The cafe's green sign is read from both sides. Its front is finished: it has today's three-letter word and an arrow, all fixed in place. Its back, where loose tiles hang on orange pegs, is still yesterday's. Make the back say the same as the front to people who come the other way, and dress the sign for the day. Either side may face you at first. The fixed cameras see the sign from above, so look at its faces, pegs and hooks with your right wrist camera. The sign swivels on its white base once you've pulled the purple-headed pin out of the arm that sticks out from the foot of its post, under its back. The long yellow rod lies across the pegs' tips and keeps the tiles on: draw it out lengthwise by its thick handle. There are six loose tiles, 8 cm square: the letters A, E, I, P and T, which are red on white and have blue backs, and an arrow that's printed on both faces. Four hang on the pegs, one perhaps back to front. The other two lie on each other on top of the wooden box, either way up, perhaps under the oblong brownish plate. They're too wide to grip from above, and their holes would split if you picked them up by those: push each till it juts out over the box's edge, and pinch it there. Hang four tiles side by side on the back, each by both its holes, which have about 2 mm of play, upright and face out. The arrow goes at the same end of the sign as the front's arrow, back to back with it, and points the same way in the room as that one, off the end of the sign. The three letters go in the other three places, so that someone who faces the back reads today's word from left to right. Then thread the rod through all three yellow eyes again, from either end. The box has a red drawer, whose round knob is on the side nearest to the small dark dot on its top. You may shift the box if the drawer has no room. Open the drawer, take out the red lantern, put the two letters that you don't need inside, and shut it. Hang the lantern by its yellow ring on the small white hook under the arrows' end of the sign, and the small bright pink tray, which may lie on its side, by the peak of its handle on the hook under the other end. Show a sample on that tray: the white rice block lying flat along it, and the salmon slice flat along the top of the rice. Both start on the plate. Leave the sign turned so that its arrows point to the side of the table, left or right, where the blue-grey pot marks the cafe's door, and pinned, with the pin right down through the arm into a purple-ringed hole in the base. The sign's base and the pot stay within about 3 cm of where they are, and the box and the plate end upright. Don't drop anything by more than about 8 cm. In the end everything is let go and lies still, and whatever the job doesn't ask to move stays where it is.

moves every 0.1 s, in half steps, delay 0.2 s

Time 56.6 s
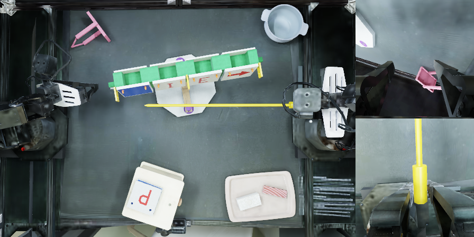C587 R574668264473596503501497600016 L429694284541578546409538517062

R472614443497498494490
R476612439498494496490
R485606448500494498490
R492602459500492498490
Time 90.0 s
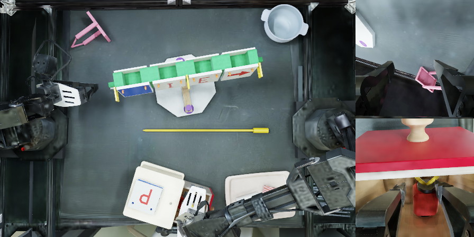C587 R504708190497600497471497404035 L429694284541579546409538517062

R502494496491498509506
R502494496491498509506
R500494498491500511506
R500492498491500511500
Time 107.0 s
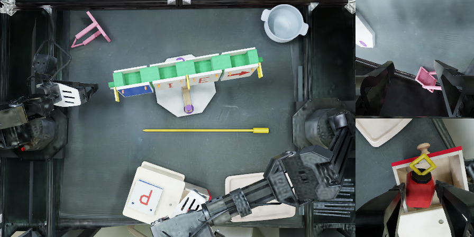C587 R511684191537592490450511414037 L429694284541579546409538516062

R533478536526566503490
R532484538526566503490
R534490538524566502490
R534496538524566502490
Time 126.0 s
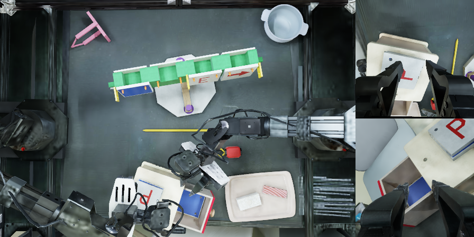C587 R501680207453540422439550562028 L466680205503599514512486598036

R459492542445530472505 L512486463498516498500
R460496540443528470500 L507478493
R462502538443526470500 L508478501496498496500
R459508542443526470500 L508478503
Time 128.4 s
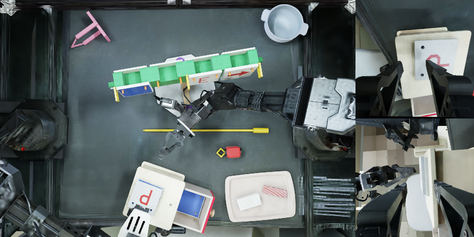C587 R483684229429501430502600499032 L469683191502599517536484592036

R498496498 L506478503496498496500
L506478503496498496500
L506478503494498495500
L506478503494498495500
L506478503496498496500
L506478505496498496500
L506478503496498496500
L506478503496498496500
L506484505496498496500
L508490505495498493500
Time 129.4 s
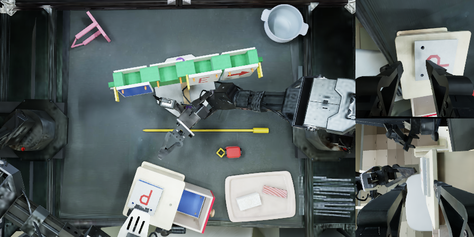C587 R483683229429500430501600499032 L469683191502599517536484592036

L508492505496498496500
L505494509
L503496510
L503498510
L503500510
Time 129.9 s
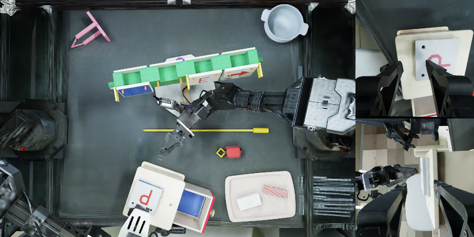C587 R483683229429500429501600499032 L469684191503599516537484592036

L505500511
L505498511
L505498511496496496500
L505500511
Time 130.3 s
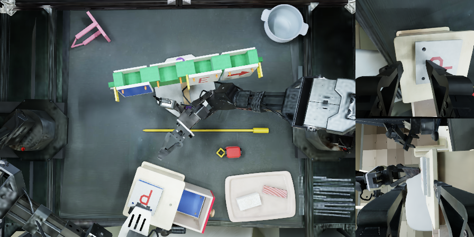C587 R483683229429500429501600499032 L469687191503599516537484592036

L500500500500500500500
L500500500
L500498504
L500496504
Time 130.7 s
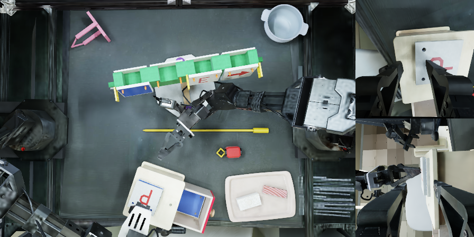C587 R483683229429500429501600499032 L469687191503599516537484592036

L500496504
L500494502
L500490504
L500488502
L502488502
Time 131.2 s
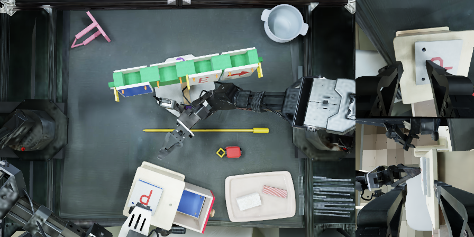C587 R483683229429500429501600499032 L469687191503599517537483591036

L502486502
L502484502
L502482502
L502482500
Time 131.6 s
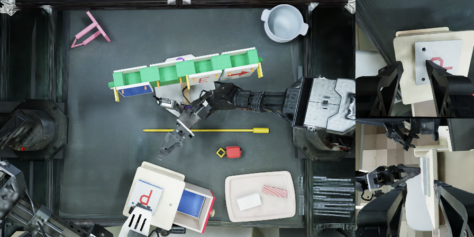C587 R483683229429500429501600499032 L469687191502598517537483591036

L504482500
L502482500
L502484500
L504484500496498496500
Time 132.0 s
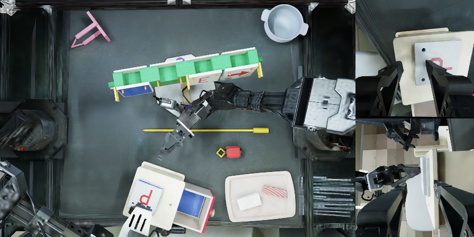C587 R483683229429500429501600499032 L469687191502598518537483591036

R500506498 L507480509
R500508498 L508478519
R502516498 L511478529
R502516500 L514478538496498498500
R500518500 L519478548494496495500
R500518500 L521478552494494495500
R500512498 L519480552496494496500
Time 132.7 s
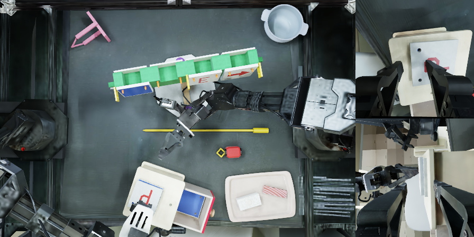C587 R483685229429500430501600500032 L470687194501598518539483591035

R500508500 L517480548496496496500
L517480548496496496500
R500504498 L519480552498496496500
L517480550498494496500
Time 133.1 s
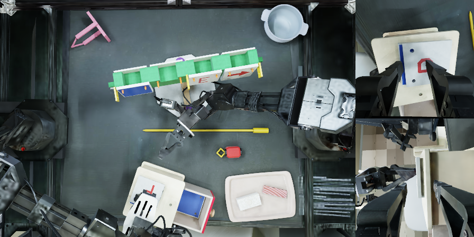C587 R483687229429500430501600500032 L472687200501599517539484591036

L515480546498494496500
L512480539499496494500
L509480529497496494500
L507482529498496496500
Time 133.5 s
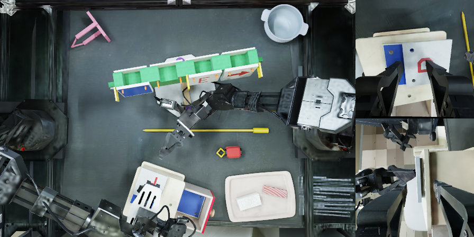C587 R483687229429500430501600499032 L475687205501599517538484591036

L509480529498496496500
L509480531498496496500
L509482531496496496500
L509482531496496496500
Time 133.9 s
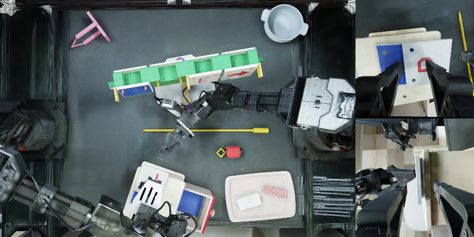C587 R483687229429500430501600499032 L476687207501599517539484591036

L507482527498496496500
L506480521498494496500
L502480516498496496500
L503482514498496496500
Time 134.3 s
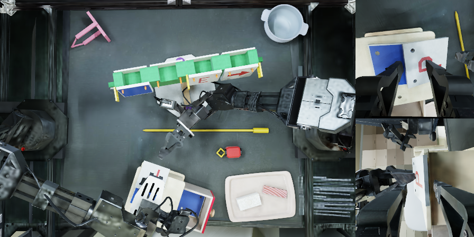C587 R483687229429500430501600499032 L476687209501599516539484591036

L503482514498496496500
L503482514498496496500
L503482514498496496500
L503482514498496496500
L503482514498496496500
L503482514498496496500
L501482512498496496500
L501482510498496496500
L502484504
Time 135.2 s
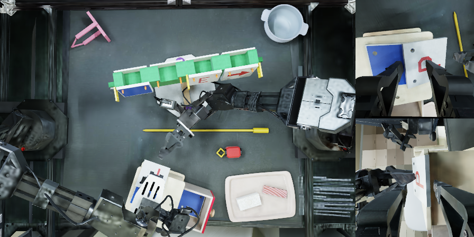C587 R483687229429500430501600499032 L477687211501599517538484591036

L500482498
L500484498
L500484498
L500482498
L500484498
L500484498
L500484498
L500484498
L500484498
L500484498
L500484498
L500484498
R488508497490490503500 L500484498
R479516494479482504500 L500482498
R481516494481482504500 L500484498
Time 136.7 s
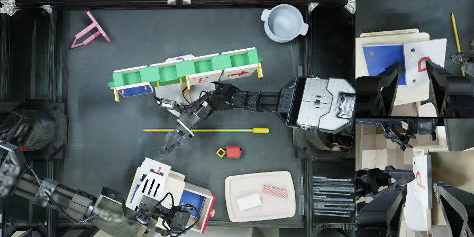C587 R483687229430499429501600499033 L477687212501599517537484591036

R483512492486486503500 L500488498
R485512492490490501500 L500490498
R487522491490492497500 L500488498
R493530493495496493500 L500490498
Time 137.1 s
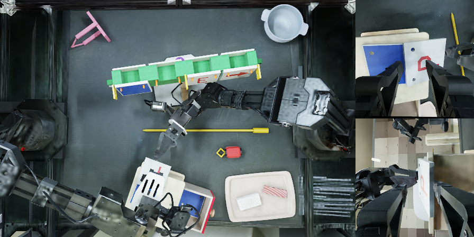C587 R479686227437489423496599489033 L477686212502599517537484591036

R497534488497498492500 L500490498
R498536482499498492500 L500488498
R499536474499498490500 L500490498
R499538472499498490500 L500490498
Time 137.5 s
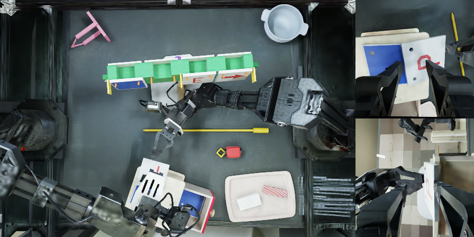C587 R477685227439485422494599486033 L477686212502599517537484592036

R503538472499496490500 L500490498
R507538471499494490500 L500490498
R507538473499494490500 L500490498
R509538471499494490500 L500490498
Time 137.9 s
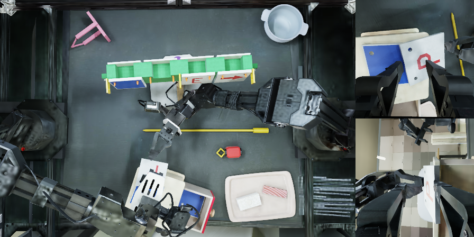C587 R476685227438485423494599486033 L477686212502599517537484592036

R509536473499496490500 L500492498
R509536473499496490500 L500494498
R509536473499494490500
R511536473499494490500
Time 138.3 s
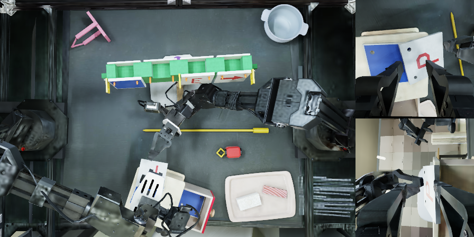C587 R476685227438485423494599486033 L477685212502599516536484592036

R509536475499494490500
R509536475499496490500
R509536475499496490500
R509536475499494490500
R511536475499494490500
R509536475499494490500
R508536477499496490500
R509536475499496492500
R508536477499496490500
R509534475499494492500
R508536477499496490500
R508536477499496490500
R509538475499496490500
R508534477499496492500
R511540471499494490500
R513546467499494488500
R514552465499492486500
R516554461497492486500
R516560459498492484500
R516562457498492484500
R516562457498492484500
R516564457498492484500
R516562459498492484500
R518562460498490484500
R518562460498490484500
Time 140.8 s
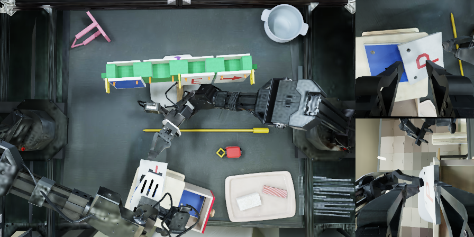C587 R475685227438485423494599485033 L477685212502599516536484592036

R518564460500492484500
R516564459500492484500
R516564459500492484500
R516564459500492484467
R516564459500492484467
R516564459498492484481
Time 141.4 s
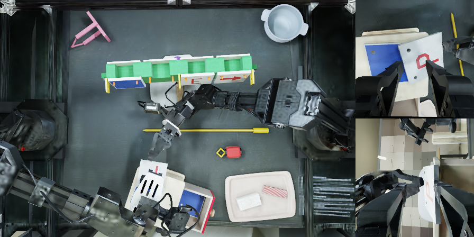C587 R476685227438484423494599485026 L477685212502599516536484592036

R516562465498492484500
R515560469500494484500
R515560469500494484500
R513558471500494484500
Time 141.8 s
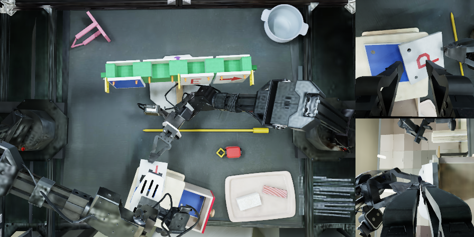C587 R476685225439485422494599485000 L477685212503599516536484592036

R515558471500494484500
R515558471500494484500
R515558473498494484500
R513558473498496484500
R513558473499496486500
R515558471499494486500
R515558471499494486500
R515558471499494486536
R513558473497496486536
R515558473499494486525
R515558471500494484507
R515558471500494484500
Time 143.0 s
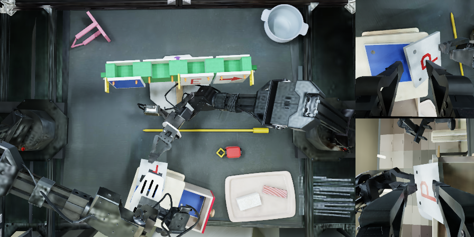C587 R476685225439485422495599485032 L477685212503599516536484592036

R513558473499496486500
R513558473499496486500
R515558473499494486500
R515558471499494486500
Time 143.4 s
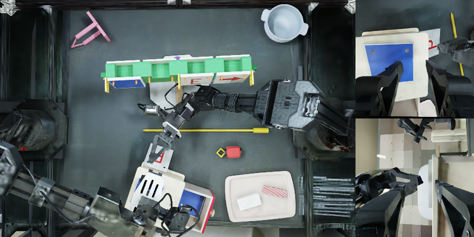C587 R476685225439485422495599485036 L477685212503599516536484592036

R518558486500496484500
R523558496500496484500
R524556504497496486500
R521556508497498486500
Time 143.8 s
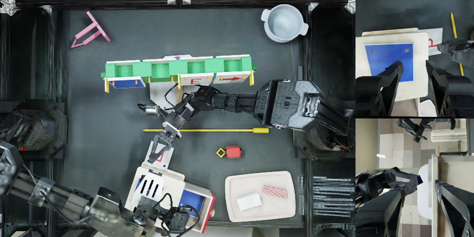C587 R476686225440485422495599485036 L477685212503599516536484592036

R519556514498500484500
R518556520498502484500
R517556526498502484500
R519556530498502484500
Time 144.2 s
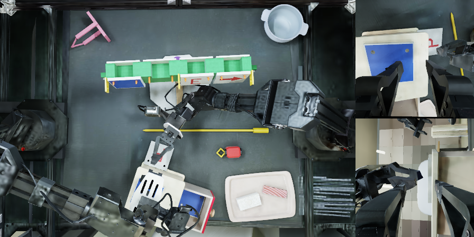C587 R478686224442485420495599485036 L477685212503599516536484592036

R516556538498504484500
R514556542498506484500
R510556541498508484500
R508556541498510484500
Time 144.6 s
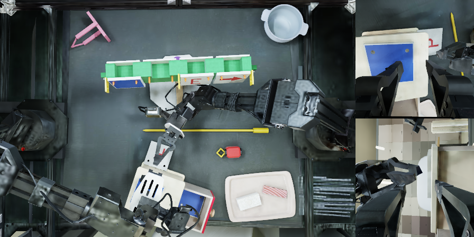C587 R480686223445485418495599485036 L477685212503599516536484592036

R508556541498510482500
R506556541498510484500
R506556541498510484500
R508556541498510482500
R508556539500510482500
R506556539498510482500
R506556539498510484500
R506554539498510484500
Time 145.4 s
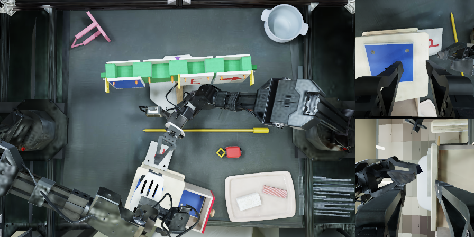C587 R480686224445485418495599485036 L477685212503599516536484592036

R506554539498510484500 L500470500
R506554539498510484500 L498442502
R506554539498510484500 L487426469
R506554539498510484500 L477426435
R506554539498510484500 L467430410
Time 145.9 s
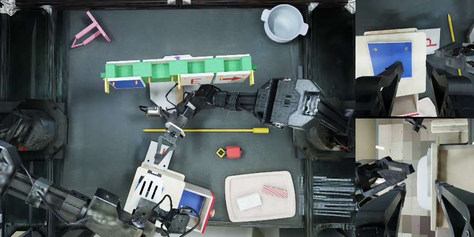C587 R480686224445485418495599485036 L477679212502599517536484592036

R506554539498510484500 L462432398
R506556539500510484500 L475462433
R506554539498510484500 L487492469
R506554539498510484500 L499506492
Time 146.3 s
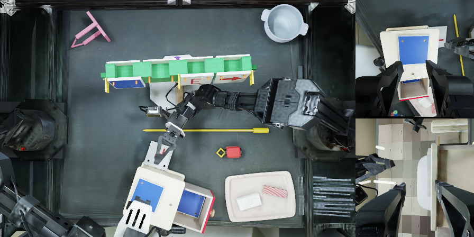C587 R480686224445485418495599485036 L472666198504599516536484592036

R506556539500508484500 L502510498
R506554539498510484500 L502510498
R506554539498510484500 L502506498
R506554539498510484500 L502504498
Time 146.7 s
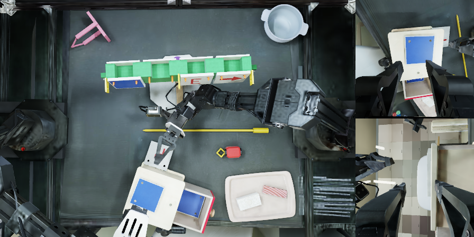C587 R480686224445485418495599485036 L471665196503599516537484592036

R506554539498510484500
R506554537498508484500
R506554539498510484500
R506556537500510484500
R506556537500510484500
R506554537498508484500
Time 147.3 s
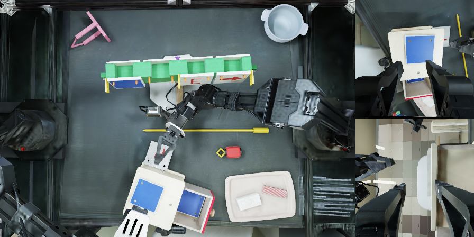C587 R480686224445485418495599485036 L471666196503599516537484592036

R506554537498508484500
R506556537498510484500
R509536527502522482500 L498518496
R514518520504534478500 L500536496500502500500
R522492522518534486500 L497566490498502500500
R526446521530526499500 L496588483496502498500
